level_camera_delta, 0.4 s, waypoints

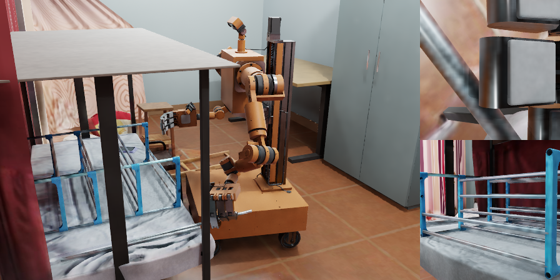R -179 748 2459, 23 -12 -97, 56 -80 23, 114, tips -130 -31 146, -226 -161 109, -204 -194 105, -175 -219 94. L 23 947 1535, 1 100 1, 53 0 -85, 0, tips -139 69 118, -121 92 111, -67 84 91, -45 108 82. Base. Camera 964, 0 34 94, 100 0 0

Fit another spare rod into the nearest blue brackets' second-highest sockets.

R500500500500500500499t499499500i501500500m500500500r501500500 L497441500495503512500t499500500m500500500r500500500 B500500500
